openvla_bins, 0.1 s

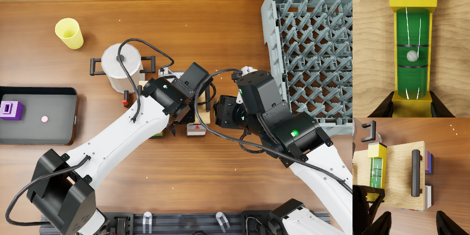R 113 -26 713, -34 -22 91, 93 9 37, 44. L -6 -14 799, 0 4 100, 100 -2 0, 29. Camera 898, -1 -30 -95

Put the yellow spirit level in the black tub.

128 128 128 128 128 128 122 128 127 127 128 130 127 50
